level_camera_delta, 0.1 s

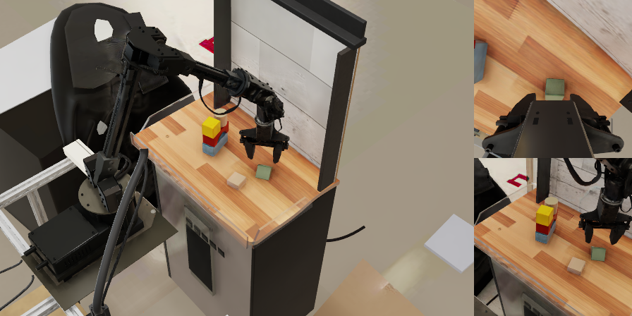R 57 926 875, 2 100 1, 98 -2 -21, 46. Camera 980, 0 73 68, 100 0 0

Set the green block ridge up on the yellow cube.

R501509495498499502501
